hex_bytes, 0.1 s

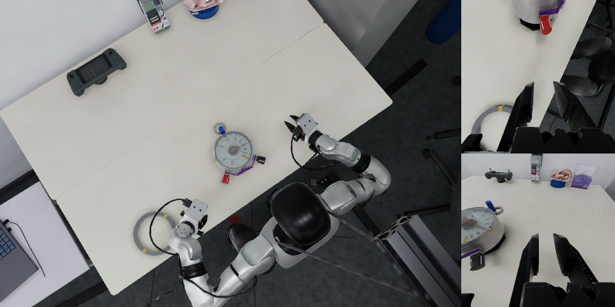R 185 1305 372, -65 42 64, 70 0 71, 21. L -106 1333 69, 32 83 45, 87 -6 -50, 30. Camera 1440, -1 98 20, 100 1 0

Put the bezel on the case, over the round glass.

800800800800800800C0B7A67CF7EE8187C57D8A6E
